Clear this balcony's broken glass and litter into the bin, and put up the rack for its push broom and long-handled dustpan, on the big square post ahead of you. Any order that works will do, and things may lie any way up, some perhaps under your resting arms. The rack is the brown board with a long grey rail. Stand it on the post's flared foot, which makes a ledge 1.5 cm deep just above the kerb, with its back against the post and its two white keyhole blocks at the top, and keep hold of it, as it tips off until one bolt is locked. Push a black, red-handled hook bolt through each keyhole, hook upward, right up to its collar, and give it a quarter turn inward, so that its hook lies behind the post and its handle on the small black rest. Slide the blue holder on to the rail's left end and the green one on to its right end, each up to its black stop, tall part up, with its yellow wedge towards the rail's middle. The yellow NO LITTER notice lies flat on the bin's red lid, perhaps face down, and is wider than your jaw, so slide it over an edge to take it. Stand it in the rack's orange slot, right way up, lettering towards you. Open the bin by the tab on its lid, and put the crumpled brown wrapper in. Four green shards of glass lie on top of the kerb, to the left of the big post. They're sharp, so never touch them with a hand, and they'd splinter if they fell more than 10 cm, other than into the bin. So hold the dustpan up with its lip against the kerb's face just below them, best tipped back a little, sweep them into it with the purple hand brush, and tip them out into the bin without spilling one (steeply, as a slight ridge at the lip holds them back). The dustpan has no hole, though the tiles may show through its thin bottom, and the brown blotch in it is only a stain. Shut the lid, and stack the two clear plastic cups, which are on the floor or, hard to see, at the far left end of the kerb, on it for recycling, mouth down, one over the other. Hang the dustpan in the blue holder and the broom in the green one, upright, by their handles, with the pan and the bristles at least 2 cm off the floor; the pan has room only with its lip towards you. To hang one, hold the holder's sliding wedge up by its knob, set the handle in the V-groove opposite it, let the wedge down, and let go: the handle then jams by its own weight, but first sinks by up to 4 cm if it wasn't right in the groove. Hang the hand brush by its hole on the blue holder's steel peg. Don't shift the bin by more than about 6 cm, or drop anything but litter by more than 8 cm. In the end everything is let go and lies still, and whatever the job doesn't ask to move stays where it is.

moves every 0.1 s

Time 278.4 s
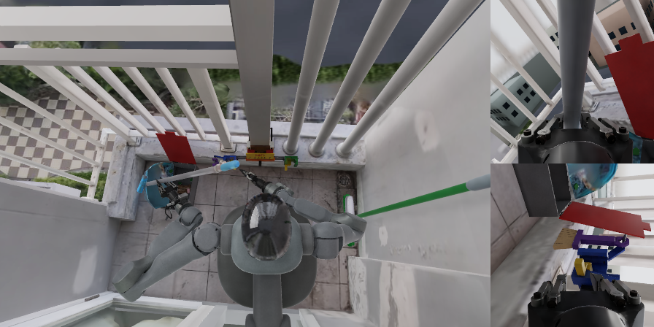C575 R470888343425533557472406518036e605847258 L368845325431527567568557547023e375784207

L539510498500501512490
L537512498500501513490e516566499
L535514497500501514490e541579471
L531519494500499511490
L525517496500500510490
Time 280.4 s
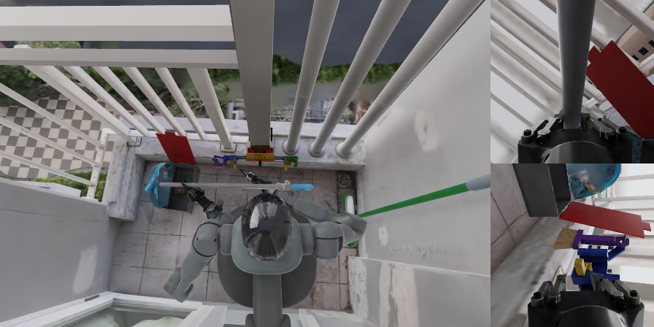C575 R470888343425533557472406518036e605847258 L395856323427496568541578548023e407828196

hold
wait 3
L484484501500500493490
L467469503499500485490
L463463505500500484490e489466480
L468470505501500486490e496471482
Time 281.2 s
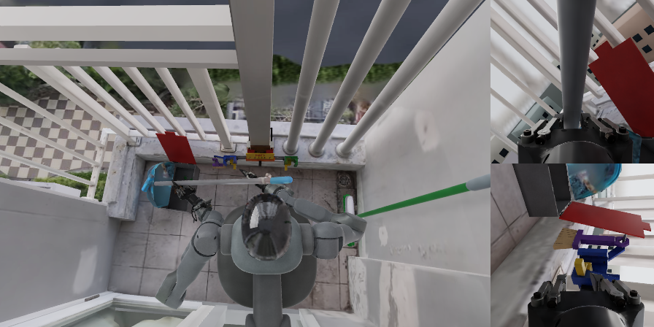C575 R470888343425533557472406518036e605847258 L383849324428513568556569546023e403818191

L472481502500500488490
L471483504500500489490
L467485505500500487490
L469486504501500490490
L468487503501500490490e490477496
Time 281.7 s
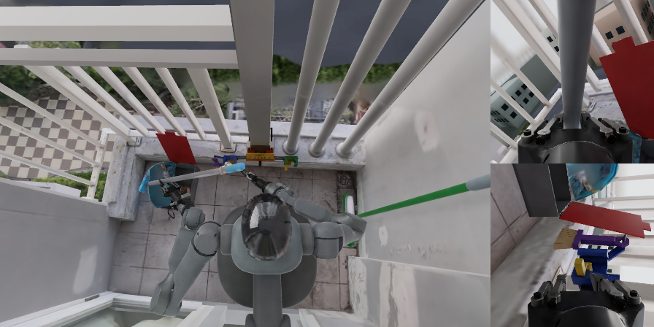C575 R470888343425533557472406518036e605847258 L368844325433531568571555545023e401808186

L466494503499500487490e487476498
L468492504499500490490
L465495503500499491490
L463501503499499488490e485479503
L462501501499499489490e480473505
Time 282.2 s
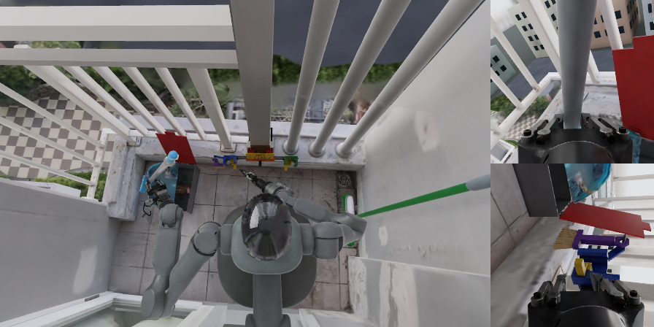C575 R470888343425533557472406518036e605847258 L353845327443548567582537543023e396798186

L462500503499500490490
L461505502499500488490
L462505501499500490490e482475509
L467500497496506494490e483455505
L473497494493514497490
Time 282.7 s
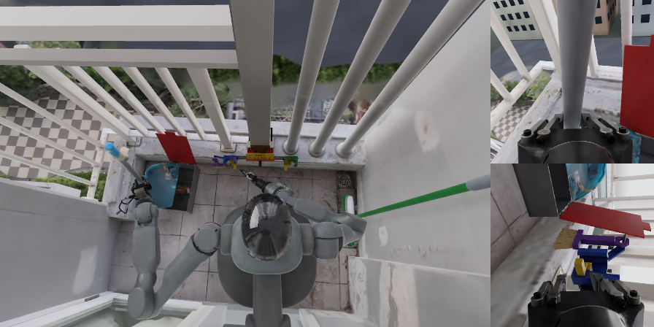C575 R470888343425533557472406518036e605847258 L340847328459560569591524533023e389785189

L493494493494516498490
L515494494495515498490e500461498
L531496498497513498490e503467497
L534497499497511498490
L535497500498510498490
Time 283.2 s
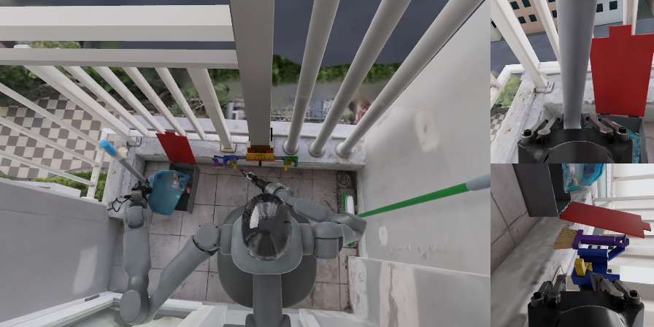C575 R470888343425533557472406518036e605847258 L350845326478567571597523508023e389770188

L534499501499510498490
L535501502499510497490
L535502502498510497490
L534504504498510497490e500504500
L534506505499510497490e498508501
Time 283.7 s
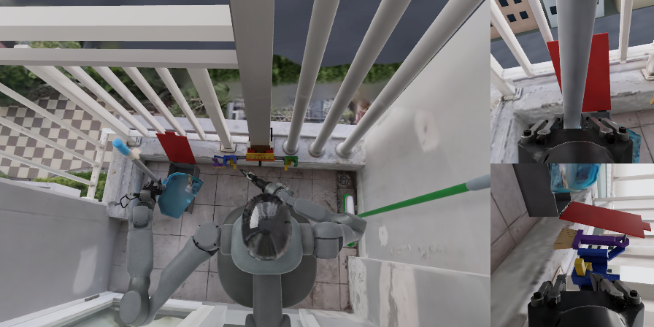C575 R470888343425533557472406518036e605847258 L368847326494570571598519489023e390768187

L535507506500509496490
L535507508499509496490
L536508510499509497490
L535509509499508497490e491508508
L535510508499507496490e491510508
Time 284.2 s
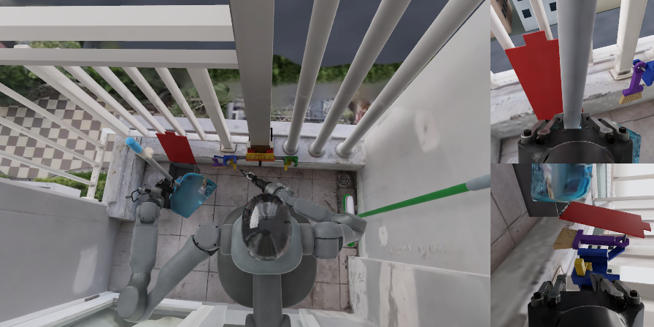C575 R470888343425533557472406518036e605847258 L385852329508572569596514474023e386770191

L535509510500507496490
L535508510500507497490
L535507509500507497490
L537508507500507497490
L535508506500506497490
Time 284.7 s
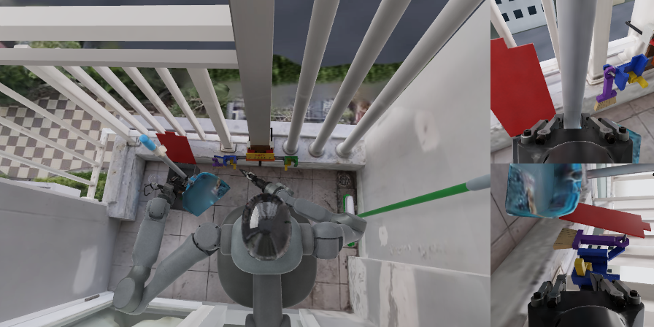C575 R470888343425533557472406518035e605847258 L402857333519572567592510463023e381772197

L536507505500506497490
L538506505500506498490
L537506504500506498490
L538507503500507497490
L537508503500507497490
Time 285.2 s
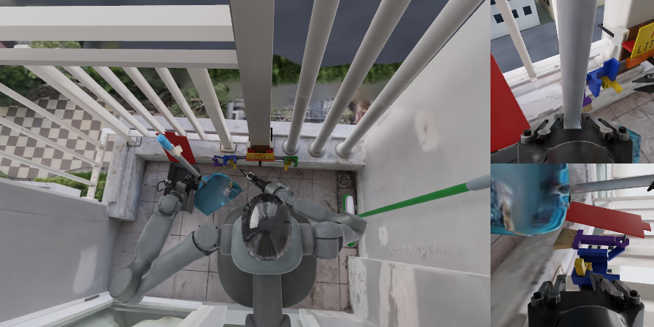C575 R470888343425533557472406518035e605847258 L420861334528572564588508453023e375773205

L537507503500506498490
L537506504500507498490
L539507506499509497490
L535507507500509498490
L533507509500510498490
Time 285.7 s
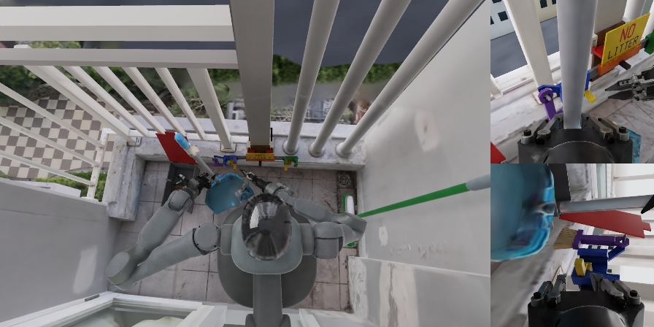C575 R470888343425533557472406518035e605847258 L437864336537571560582505443023e369775217

L531508510500511498490
L528507511500510498490
L518506508499506499490
L514504508499506499490
L512504508500506499490
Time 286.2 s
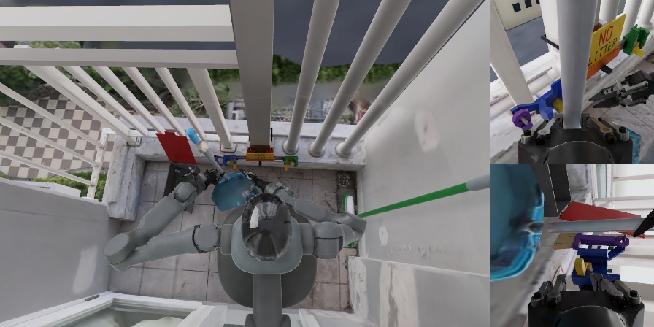C575 R470888343425533557472406518035e605847258 L450868340548571552571504430023e363776235

L511503508500506499490
L509503507500505499490
L507502507500503499490
L506502505500503499490
L506501504500503499490
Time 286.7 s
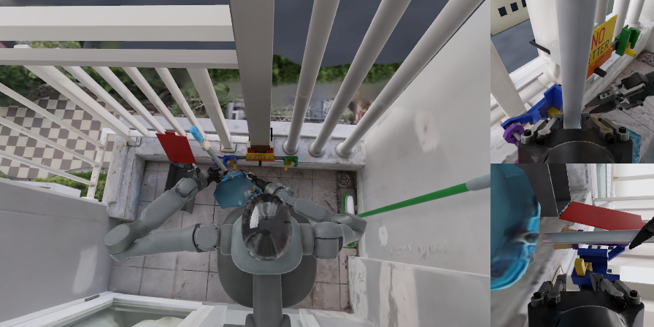C575 R470888343425533557472406518035e605847258 L454869342552570548566503425023e362776242

L506501505500503500490
L507501505500503500490
L505500504
L501500502
hold
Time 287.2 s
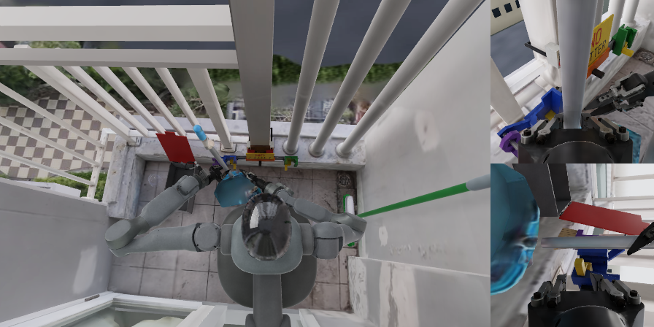C575 R470888343425533557472406518035e605847259 L456870344554570546563503422023e362776247

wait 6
R492503505 L501500504
R484506511 L501500507
R480506513500501500500 L500499508499501500490
R482506511 L499499509
R484505509 L499499510
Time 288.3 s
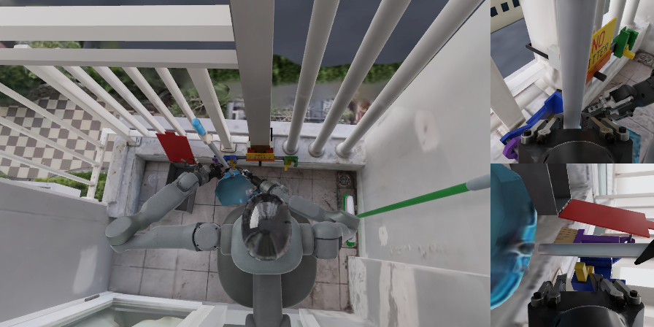C575 R463890348426533558472406518035e598851262 L457870347555571545562502422023e362776251

R487505509 L499500509500500502490
R492498505 L500500508
R496492501 L500499509
R500486500 L499499506
R502483500 L498499503
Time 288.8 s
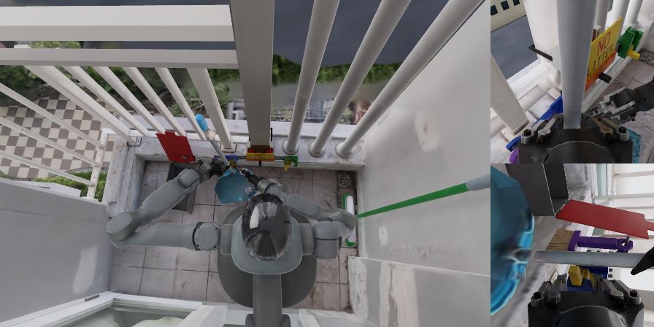C575 R461888349426534558472406519035e596851264 L457870350554571545562503421023e362776254

R504483501
R504483501
R504484501
R503487501
R503489501
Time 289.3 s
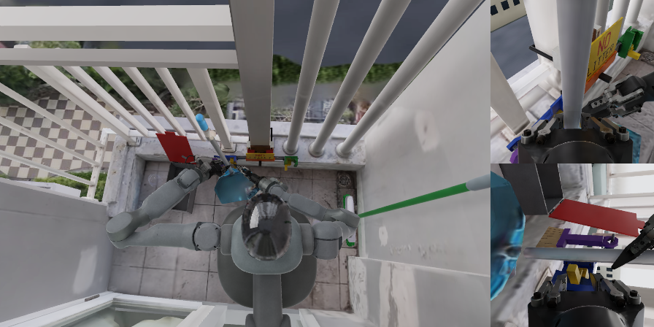C575 R463881349426534558472406518035e599850264 L457869350554571545562503421023e362776254

R502493501
R501494501
R502493501
R502492501
R502492501
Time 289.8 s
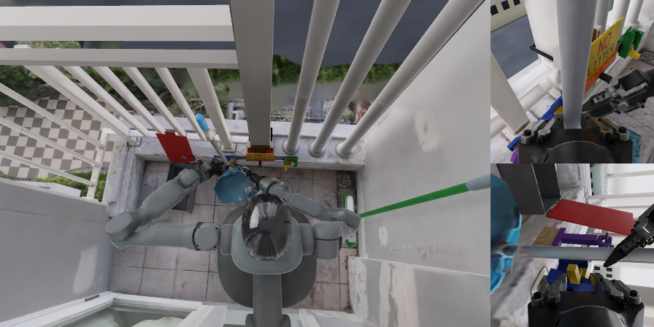C575 R463879349426533558472406518035e600849264 L457869350554571545562503422023e362776254

R502493501
R501496501
R500498501e498502497
hold
hold
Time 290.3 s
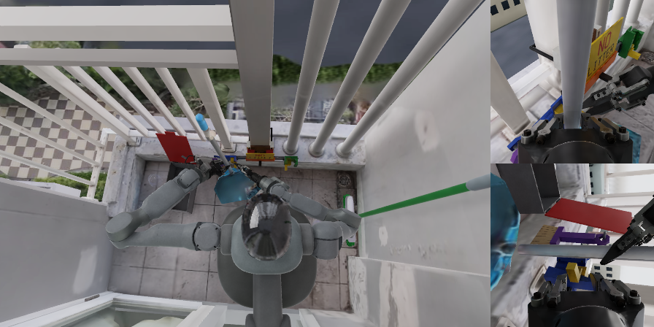C575 R464877350426534558472406518035e600849264 L457869350554571545562503422023e362776254

hold
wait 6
L501500504
L501500507
L500500511
L498500512
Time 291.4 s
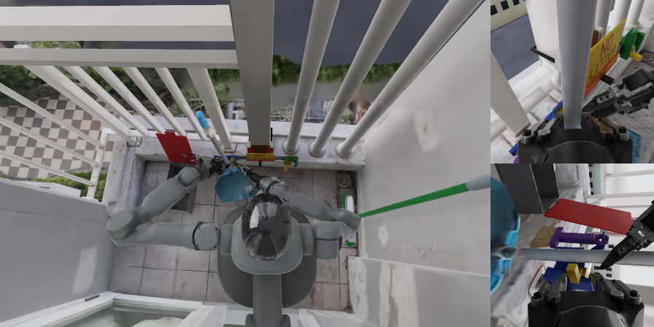C575 R464877349426533558472406518035e600850264 L457869352554571545562503421023e362775257

L499500513
L499500512
L499500512
L499500513
L498500509
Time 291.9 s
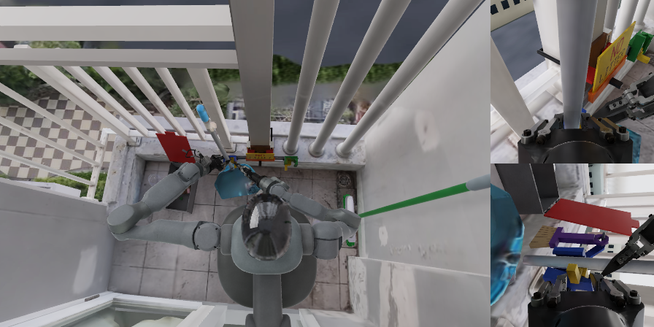C575 R464877349426533558472406518035e600850264 L457869358554572545562503422023e362775262

L496500504
L495500502
L494500502
R499507500 L496500502
R498514501 L498500502
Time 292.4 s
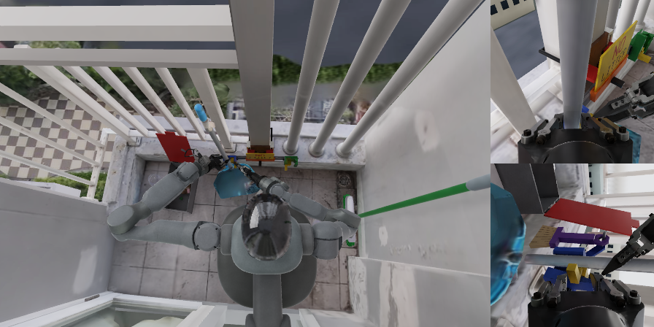C575 R463878350426533558472406518035e599850264 L456869358554572545562503421023e362775261

R497519500 L498500502
R497519500 L498500502
R498512500
R498510500
R498510500
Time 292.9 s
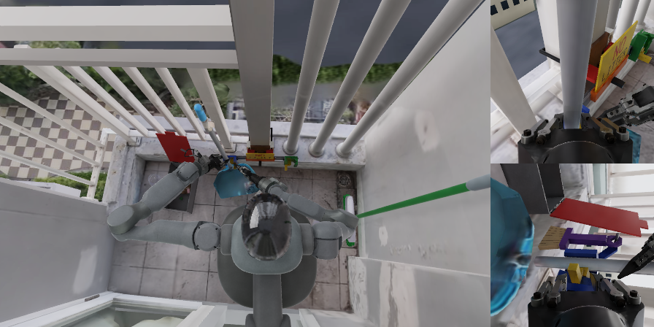C575 R462884350426533558472406518035e597851263 L456869358554571545562503421023e362775261

R498512499
R499508499
R499506500
R499507500
R499508500
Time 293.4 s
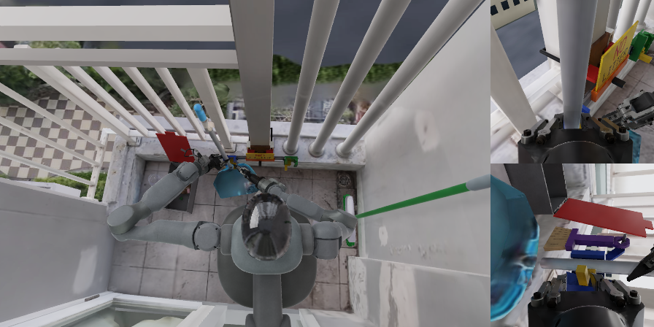C575 R461888350426533558472406518035e596852263 L455869358554571545562503421023e362775261

R499505499 L501500500
R500503499 L503500500
R501503499 L504500500
R501503500 L506500498
R501502500 L506500498
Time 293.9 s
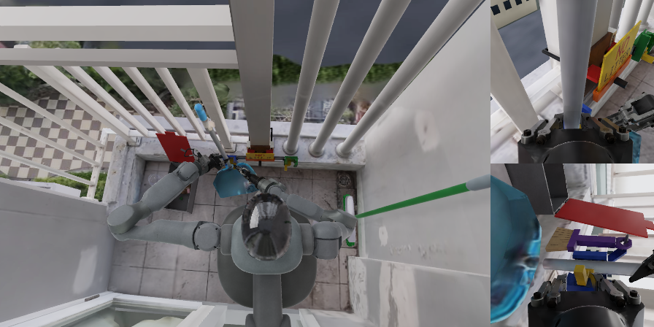C575 R461889350426533558472406518035e596852262 L455869359553572546563503422023e362775261

L506500497
L505500497
L505499497
L505499497
L505500497
L505500497
L505499497
L505499497
L505500497
L505500497
L505499497
L505499497
R511496492 L505500497499501500530
R521491484 L505500498499501500530
R519486483498500504527 L497490491499501500526
R512480488496501509527 L488483482499500500509
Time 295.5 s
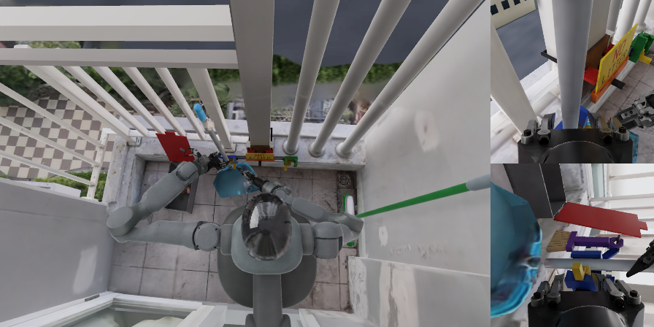C575 R467884344424531557476405521050e602849258 L454866358553572545562503422051e362776258

R505477494494502513520 L484477481
R501476496492503515506 L485477480
R501477500492504515500 L479480487501503503492
R503478501492505515500 L473483492502505506492
R503485502495504510500 L480490496501503505494
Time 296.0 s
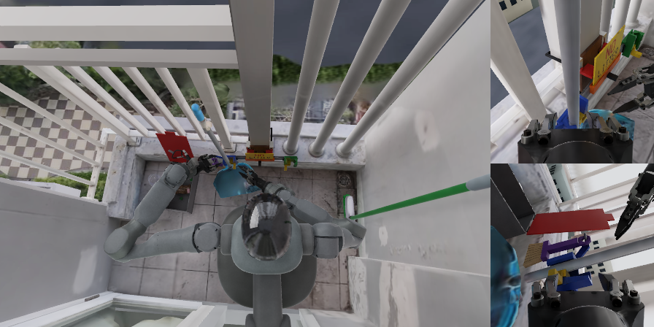C575 R468874342421519558502406534062e604849251 L443855352552573545559508419045e363778240

R503487501496503508500 L477495502500503506500
R505485502494503510500 L471498504500506509500
R506484503494504510500 L464497508501505511500
R509485505494505510500e497502484 L465497509500506511500
R510485504493505510500e497502482 L466497510499506511500
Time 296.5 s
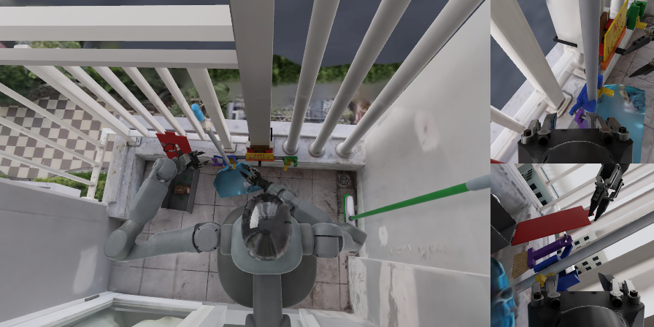C575 R471867343422513562520412544062e603849245 L427852355543581541547519414045e363778240

R510484505494505510500 L468496512500505511500
R512483506495506510500 L469495512501506511500
R514485506494507511500 L469494513501507511500
R514487505494506510500 L472495513501506510500
R517488506494507509500 L472495514502506510500
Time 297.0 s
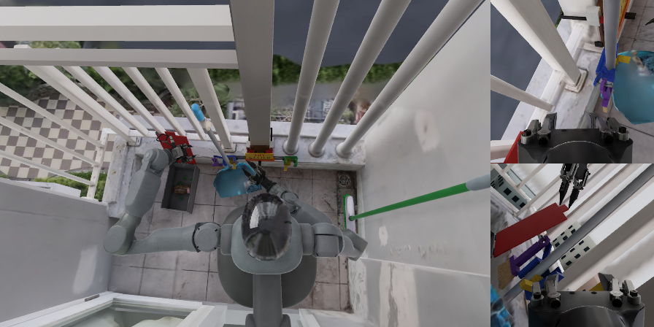C575 R477861345427506568541423550062e603849238 L411849362530587540532530410045e362777245

R521487507493508510500 L470496514503508510500
R519490506494507508500 L475496512502507508500
R521491507495507507500 L474497511501506509500
R525492507495508508500 L472496513501508510500
R525493507495508508500 L473496513501507509500
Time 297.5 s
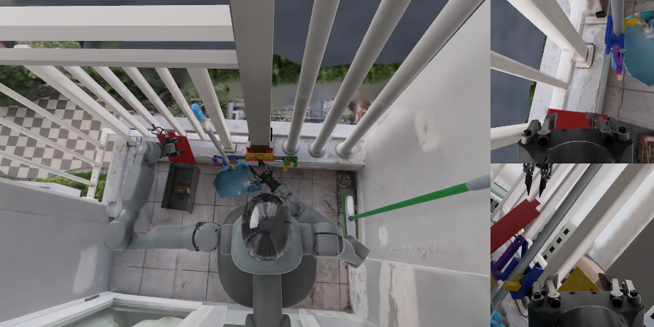C575 R488856348436503577558437551062e603848230 L396845369521589541513539409045e362777250

R525495507495509507500 L471497514500506509500
R527495507495509507500 L470498514499507509500
R528495507495509507500 L468497516499507509500
R518496505498506504500e496499486 L480500509499504505500
R518499504498506504500e495499484 L481500510499503505500
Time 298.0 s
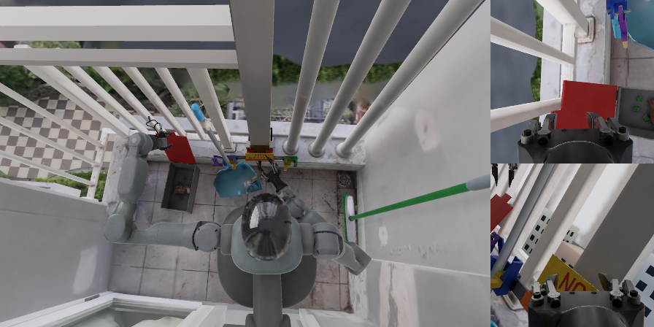C575 R499854350447503585571448547062e603846222 L382843376513591539497540408045e362775257

R525500504496508506500 L475500514498505508500
R530500505495510507500 L470498518498506510500
R518499503497507504500 L481500511499503506500
R521501502497508505500 L494502503
R532503502496511508500 L500504499
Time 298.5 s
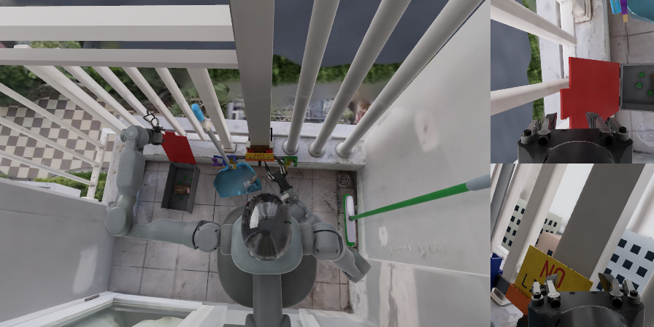C575 R509855351457504590581458540062e601844216 L374842382506592538488538408045e363774263

R529504501496509507500 L501504499
R529506500496509506500 L501504499
R534508499496511507500 L501504499
R530508498497510506500e488496479 L500504499
R530509497497511506500e486496479 L500503499
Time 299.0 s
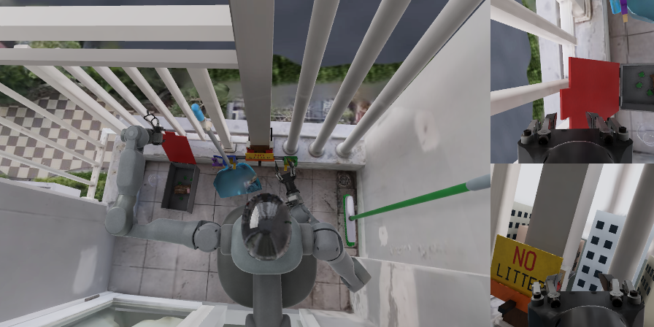C575 R524858351473506596591471528062e599841206 L374842382506592538488538408045e363774263

R534512497496512507500 L500502499
R530512496496510507500 L501502499
R531513494497511506500 L501502499
R533515492497512506500 L501502499
R531516492496511506500 L501502499
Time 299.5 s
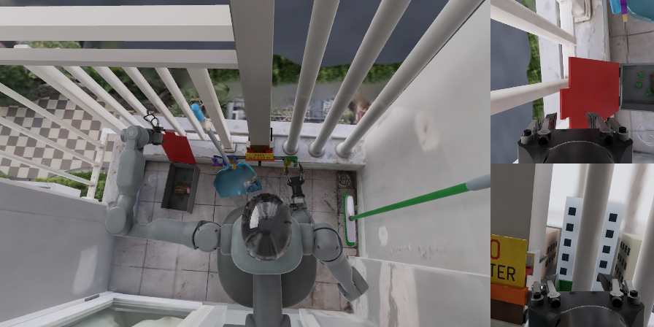C575 R541865347493510599599485509062e593838197 L373842382506592538488538408045e363774263

R532514491496511505500
R533514489497512505500e482494480
R532515487497512506500e481494481
R533516485497513506500
R532515484497512504500
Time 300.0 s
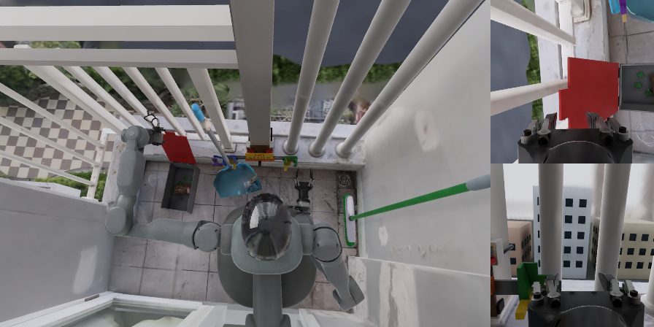C575 R557871341512516598599495489062e586834189 L374843381506593537488538408045e363774263

R532516483497512504500
R520509490498508503500
R519510488498507503500
R526512483498510503500
R531515480497512503500
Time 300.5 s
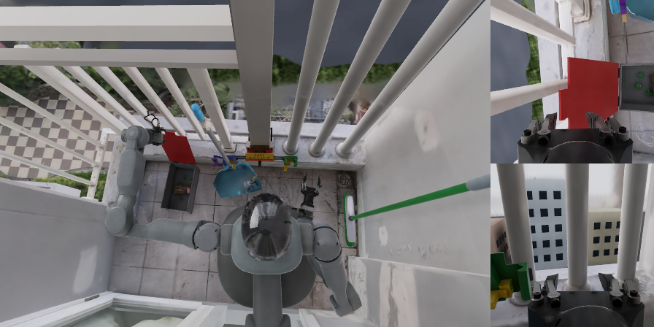C575 R569877334526520594596501473062e582831184 L374843381506593537488538408045e363774263

R519510487498508502500
R519509486498508502500
R525511480498511503500e500494495
R529514476498512503500e501493495
R515509486498506501500
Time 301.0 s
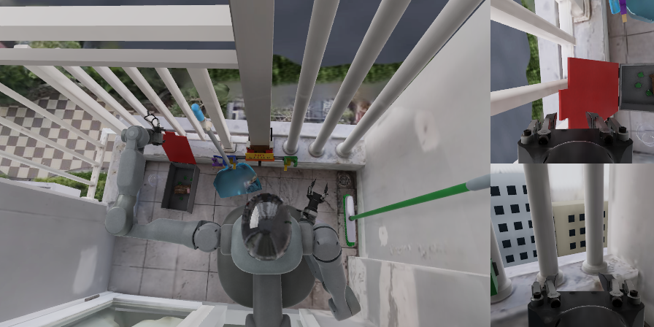C575 R580882325540525588590504457062e580828180 L374843381506593537488538408045e363774263

R517509484498507501500
R524509479499511502500
R528512474498513502500e499495496
R518508484498508501500e507497500
R515506485498507500500
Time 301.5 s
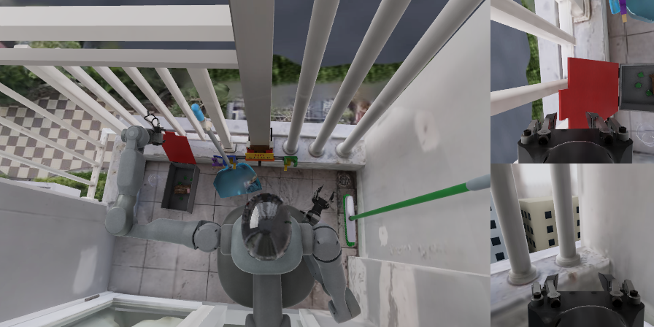C575 R590885316553528580582505443062e579827179 L374843381506593537488538408045e363774263

R522506478499511501500
R527508473499513501500e497496496
R517506482499508500500e507497501
R515504484499507499500
R521504477499511500500
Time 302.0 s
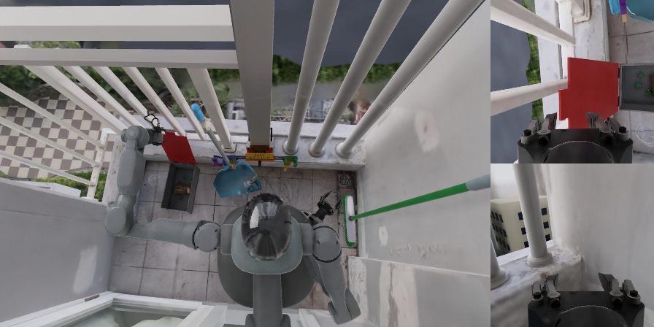C575 R600888306566529569571505430062e578826178 L374843381506593537488538408045e363774263

R525504473499513500500
R526502472499514499500e500499500
R526501471499514498500e503501502
R521500477499511498500
R522500475499512498500
